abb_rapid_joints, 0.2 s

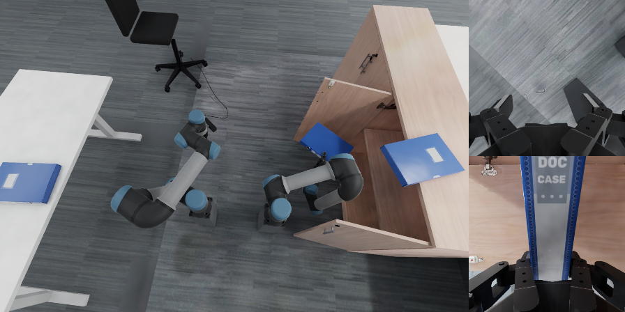R joints -253 -24 127 -284 -37 90, 448 -574 440, 94 -33 0, 0 -1 -100, 36. L joints -205 -117 117 -90 -89 17, 329 246 686, 1 1 -100, -67 -74 -1, 85. Camera -269 -6 1855, 41 4 -91, 11 -99 0
T_ROB_R: MoveAbsJ [-252.7,-23.6,127.2,-284.0,-36.8,90.1], vmax, fine, tool0;
T_ROB_R: g_MoveTo 35.8;
T_ROB_L: MoveAbsJ [-205.1,-117.4,116.8,-90.0,-89.4,17.0], vmax, fine, tool0;
T_ROB_L: g_MoveTo 84.9;

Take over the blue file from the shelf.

T_ROB_R: MoveAbsJ [-253.9,-22.7,127.7,-285.5,-33.1,90.4], vmax, fine, tool0;
T_ROB_R: g_MoveTo 0.0;
